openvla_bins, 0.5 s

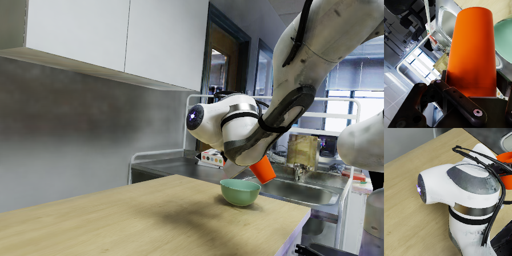R 213 96 892, 60 37 71, -74 59 32, 77. Camera 307, 8 -100 -4

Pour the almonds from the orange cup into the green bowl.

137 149 132 116 138 118 108
